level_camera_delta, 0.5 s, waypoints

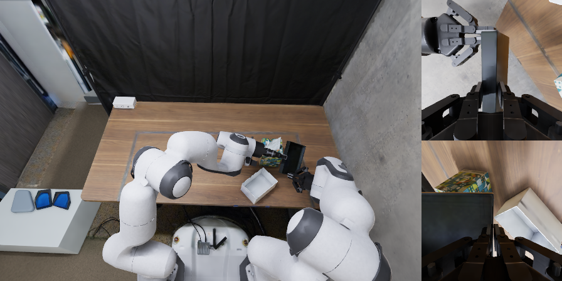R 391 1050 506, -44 66 61, -26 55 -79, 3. L 341 990 582, 95 29 -12, -16 79 60, 22. Camera 1236, 0 83 56, 100 0 0

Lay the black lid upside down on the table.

R499501501500500500497 L498499501500500500520
